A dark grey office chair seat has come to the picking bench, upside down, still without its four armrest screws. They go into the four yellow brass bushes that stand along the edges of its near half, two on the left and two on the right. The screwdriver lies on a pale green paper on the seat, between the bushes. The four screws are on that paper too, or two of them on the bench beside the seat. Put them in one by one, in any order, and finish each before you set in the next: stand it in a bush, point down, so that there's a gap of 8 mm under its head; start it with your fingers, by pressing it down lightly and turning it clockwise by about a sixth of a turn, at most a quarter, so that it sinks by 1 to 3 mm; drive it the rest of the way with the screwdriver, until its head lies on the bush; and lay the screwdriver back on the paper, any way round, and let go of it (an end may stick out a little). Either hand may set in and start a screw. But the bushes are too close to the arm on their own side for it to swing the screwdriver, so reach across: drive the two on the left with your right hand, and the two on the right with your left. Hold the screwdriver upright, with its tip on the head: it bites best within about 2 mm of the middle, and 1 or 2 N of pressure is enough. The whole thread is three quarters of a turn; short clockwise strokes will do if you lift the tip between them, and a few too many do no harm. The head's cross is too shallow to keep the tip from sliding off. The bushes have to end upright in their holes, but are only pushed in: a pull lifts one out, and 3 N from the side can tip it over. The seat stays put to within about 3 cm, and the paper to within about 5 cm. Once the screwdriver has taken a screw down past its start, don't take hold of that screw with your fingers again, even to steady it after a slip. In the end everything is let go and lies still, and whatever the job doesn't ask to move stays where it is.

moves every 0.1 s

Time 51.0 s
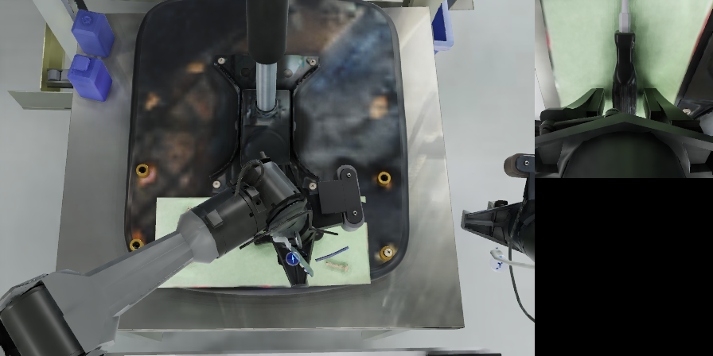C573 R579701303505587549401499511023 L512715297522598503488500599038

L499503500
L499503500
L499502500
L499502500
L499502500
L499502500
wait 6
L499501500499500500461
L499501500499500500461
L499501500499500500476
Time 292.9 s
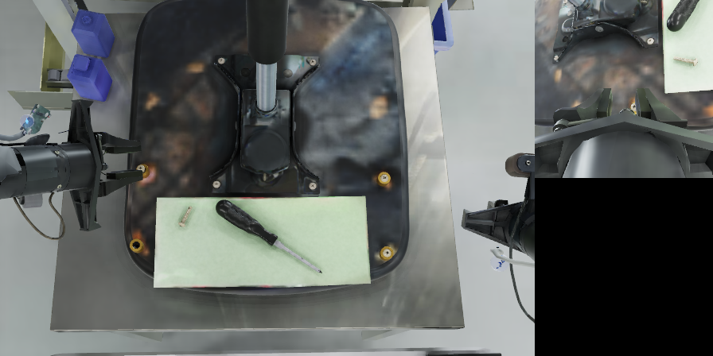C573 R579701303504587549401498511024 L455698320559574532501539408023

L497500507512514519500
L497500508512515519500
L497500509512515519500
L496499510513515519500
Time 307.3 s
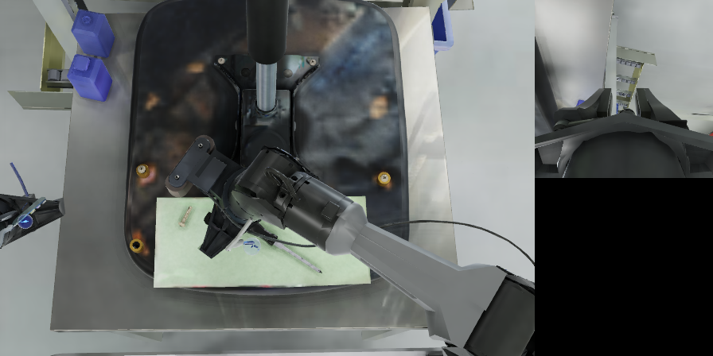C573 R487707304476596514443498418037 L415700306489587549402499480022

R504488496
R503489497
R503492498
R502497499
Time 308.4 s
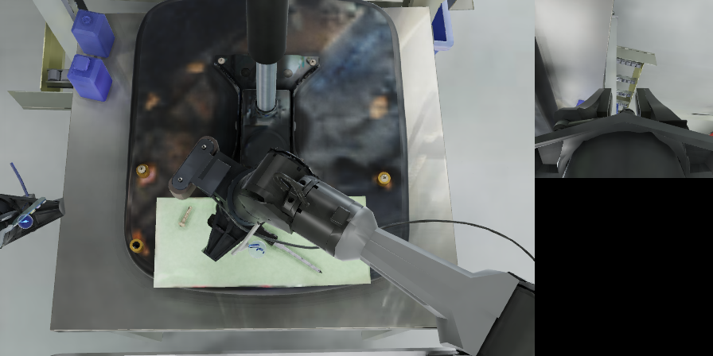C573 R488704303475596515444498417037 L415700306489587549402499480022

R500521500497500496500
R499519500497500497500
R499518500498500497500
R498516501
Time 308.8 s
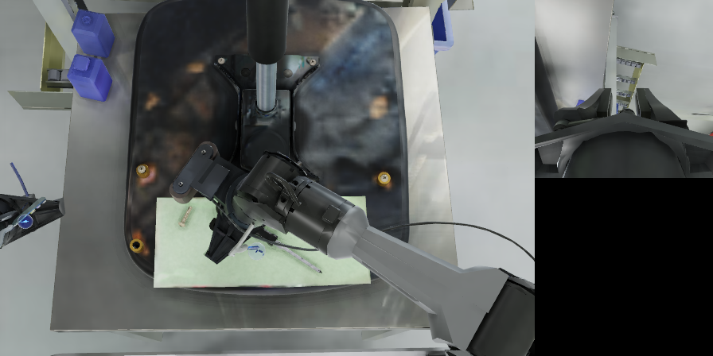C573 R489708303479597513444499417037 L415700306489587549402499480022

R497516501498500498500
R497514502
R497513502
R497513502499500499500
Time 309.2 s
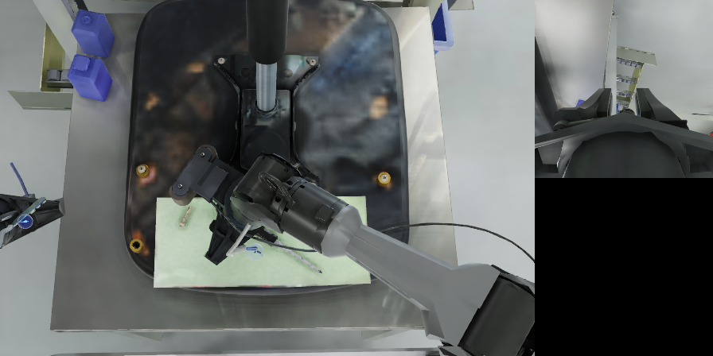C573 R489711303480597512444499417037 L415700306489587549402499480022

R497511501
R498511501
R498510501499500499500
R498509501
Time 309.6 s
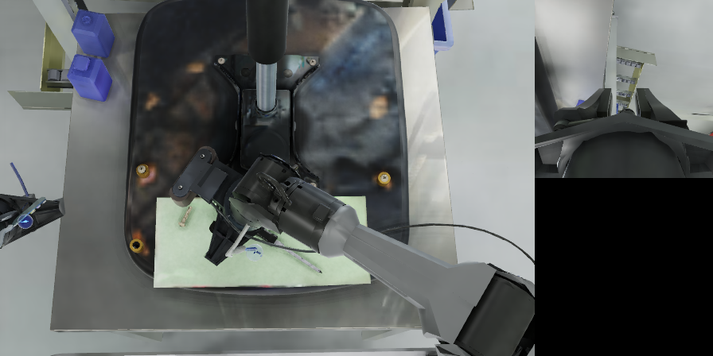C573 R489713303481598511444499417037 L415700306489587549402499480022

R498507501
R498506501
R498506501
R498505501
R498504501
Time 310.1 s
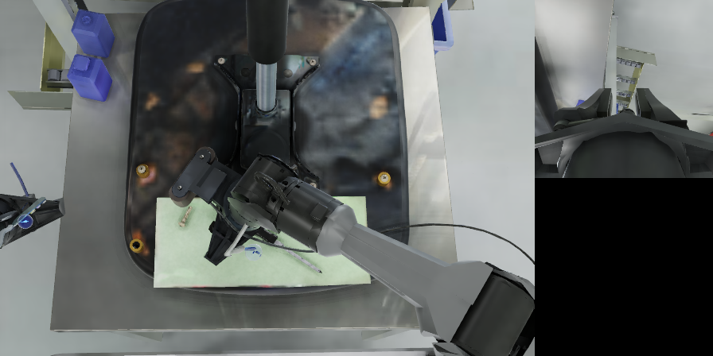C573 R489714303481598511444499417037 L415700306489587549402499480022

R499503501
R499503501
R499503500
R499502500
R499502501
R499502500
R499501500
R499500500
R499500500500500500463
R499500500500500500463
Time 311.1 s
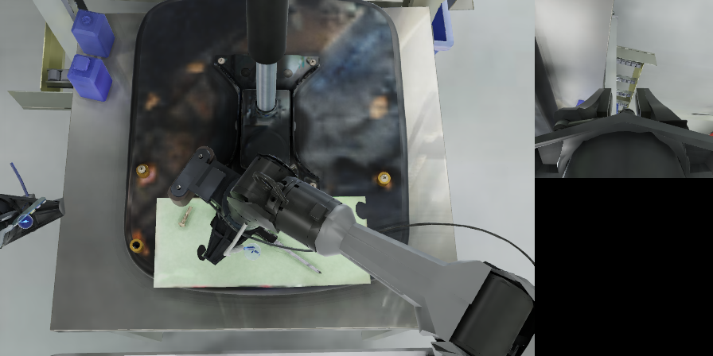C573 R488714303481598511444499417025 L415700306489587549402499480022

R500501499499500499476
R501501499499500499476
R501501499499500499476
hold
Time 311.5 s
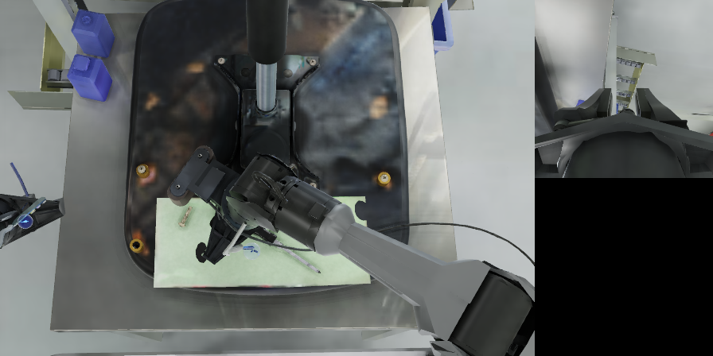C573 R488714303481598511444499417025 L415700306489587549402499480022

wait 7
R501488499500500500490
R500475500501500501490
R495463504506499505490
R490452508512498510490
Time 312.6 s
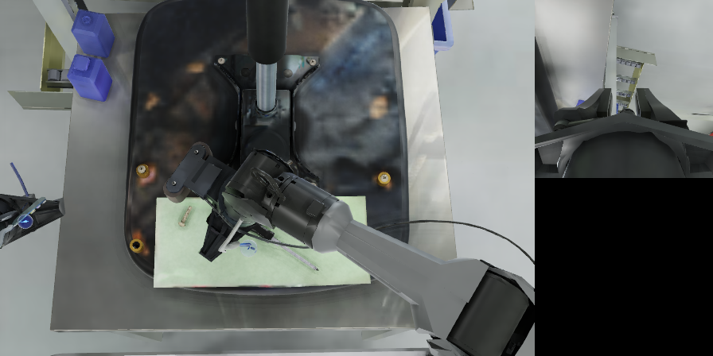C573 R487711304480597512444499417025 L415700306489587549402499480022

R485447512518496513490
R481443515522496516490
R478441517524496518490
R477440518524497520490
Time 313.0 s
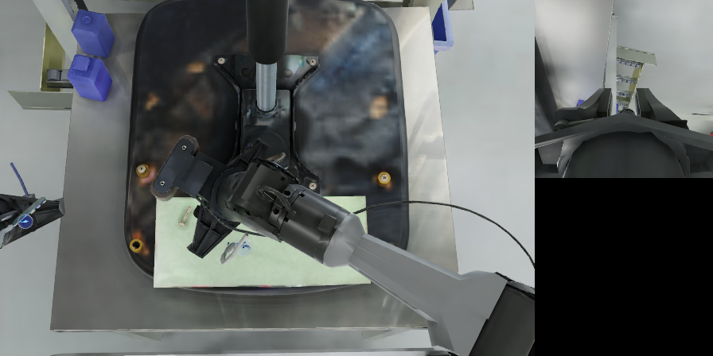C573 R482702307469592526449507414025 L415700306489587549402499480022

R476441517524497521490
R476442517523498521490
R475442515522498522490
R475440513522498524490
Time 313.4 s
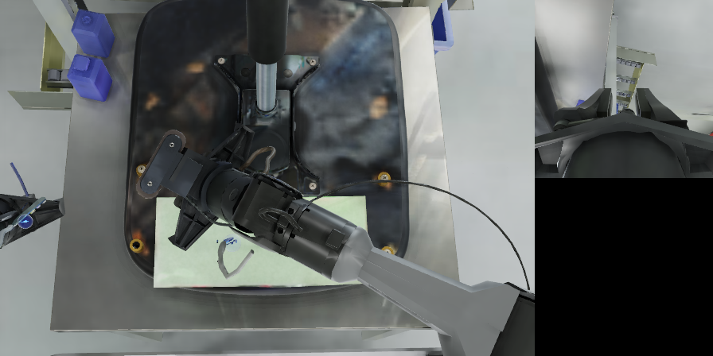C573 R473692312452577543450516415025 L415700306489587549402499480022

R475440511521497525490
R474438510520497527490
R474438507518496528490
R474437504517495530490
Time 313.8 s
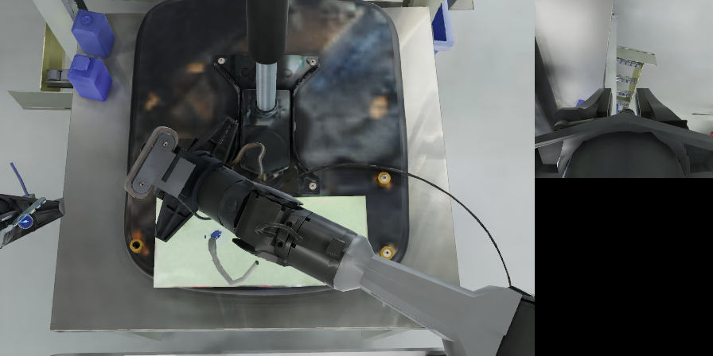C573 R465684316438559552448518417025 L415700306489587549402499480022

R476448503514494528490
R477459502511493527490
R480459502510490526490
R482458504510488526490
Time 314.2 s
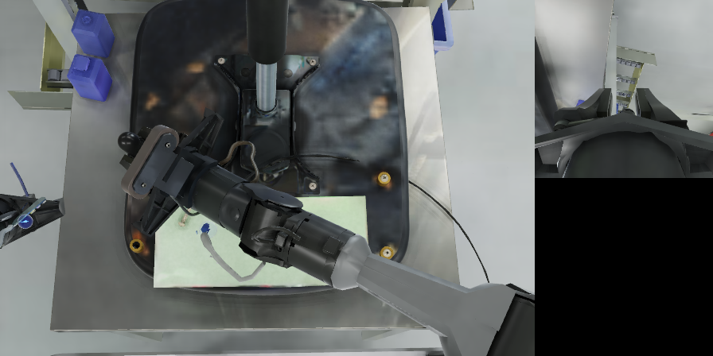C573 R458681318424540552449514415025 L415700306489587549402499480022

R485456504509486525490
R487454502508484525490
R491446498506480524490
R494438495507477524490
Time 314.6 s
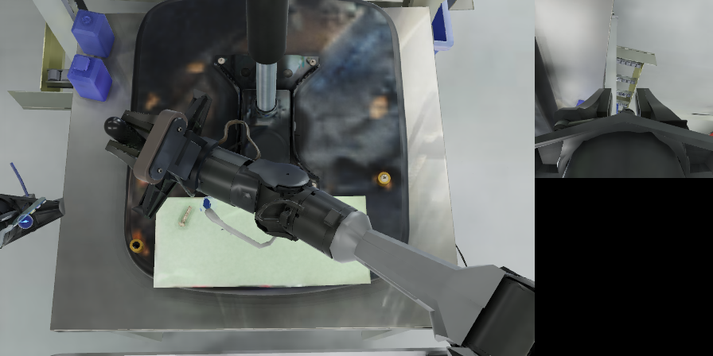C573 R454677321411522541460509409025 L415700306489587549402499480022

R498442494504477522490
R499447494503477520490
R501455494501477517490
R503461495499478516490
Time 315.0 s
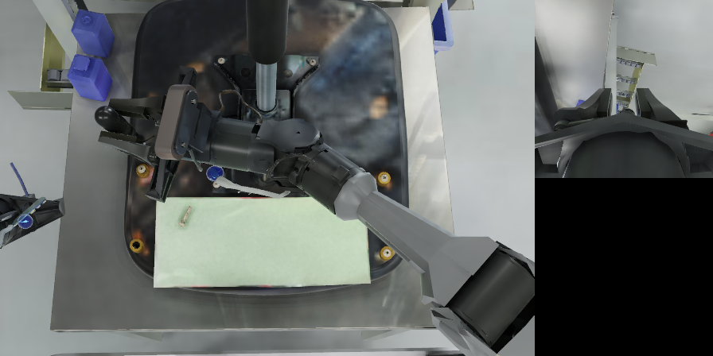C573 R452672322403510521480505402025 L415700306489587549402499480022

R504464494498478515490
R505465494497478515490
R506466494498484514490
R506468494498489512490
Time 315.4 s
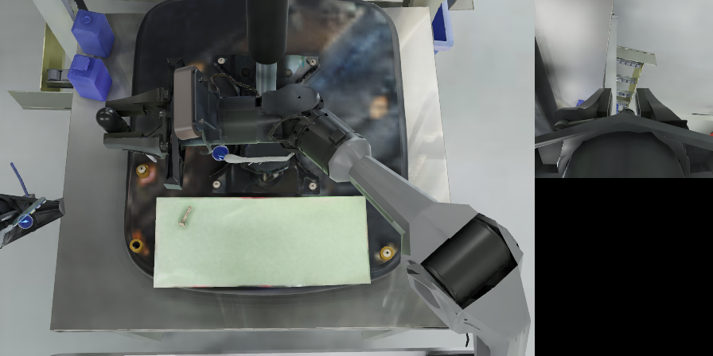C573 R452673322400503497503499400025 L415700306489587549402499480022

R506468494499494511490
R506467496499496511490
R506464498500498511490
R506462499500500510490
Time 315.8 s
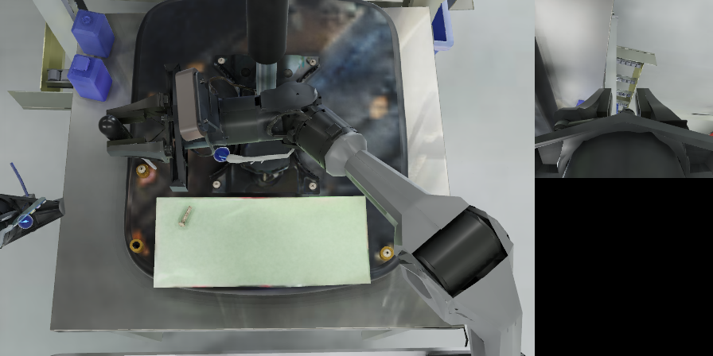C573 R452676320401502490510497401025 L415700306489587549402499480022

R506459500501501510490
R506458500501502510490
R506458500501502510490
R506459500501501510490
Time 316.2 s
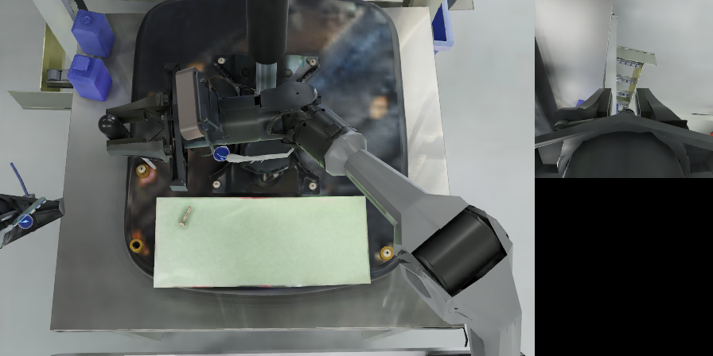C573 R452675321401500490510497401025 L415700306489587549402499480022

R506462499501501509490
R505469499500501507490
R503481499500501505490
R501494500
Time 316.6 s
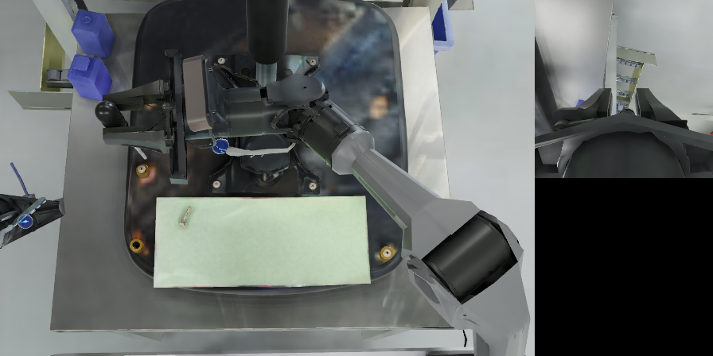C573 R453666320401493491509499400025 L415700306489587549402499480022

hold
R499504501
R499504501
R499504500
R499504500
R500504500
R500504500
R499503500
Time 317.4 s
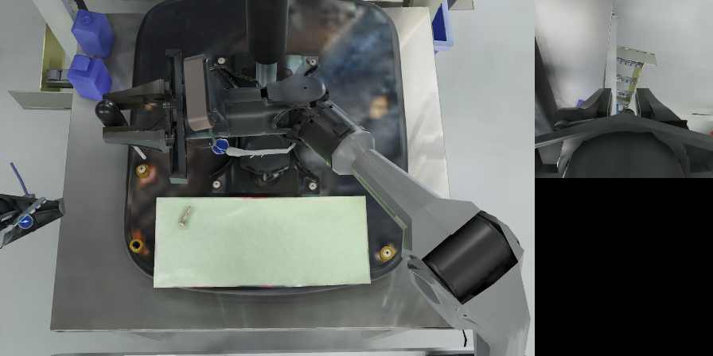C573 R453666321401492491509499400025 L415700306489587549402499480022

R499502500
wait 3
R497507500
R495513500
R493517500500501500490
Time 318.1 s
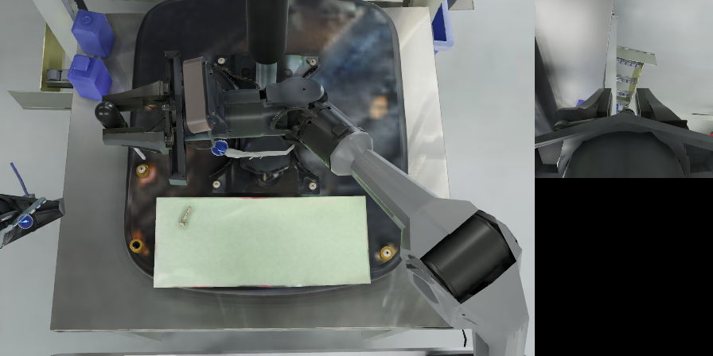C573 R452667320401492491509500400025 L415700306489587549402499480022

R492520500
R491519500500501501490
R491518500501502501490
R494515500
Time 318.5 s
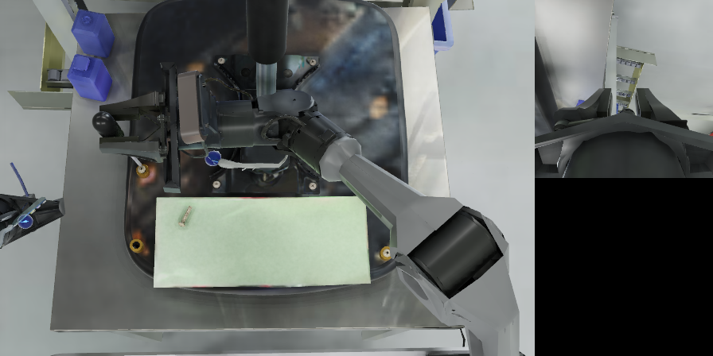C573 R450673320401492492508500400025 L415700306489587549402499480022

R497512500
R498516501500500498490
R498521501500500496490
R498523502499504495490
